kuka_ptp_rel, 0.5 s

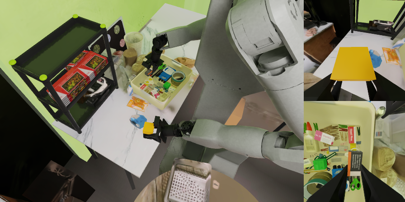R joints -4 -34 39 95 31 -39 53, 432 -136 115, 16 22 -96, 97 -21 12, 32. L joints -48 7 -5 -104 12 -10 -19, 252 262 126, 87 22 -44, 25 -97 1, 50. Camera 47 654 1022, 25 -52 -82, -90 -44 0

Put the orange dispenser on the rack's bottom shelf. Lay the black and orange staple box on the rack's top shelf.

R: PTP_REL {A1 0.28, A2 0.16, A3 -1.07, A4 -0.31, A5 0.75, A6 0.65, A7 0.61}
R: GRIP(21.3)
L: PTP_REL {A1 0.05, A2 0.07, A3 -0.09, A4 0.17, A5 0.05, A6 -0.04, A7 -0.07}
L: GRIP(41.1)
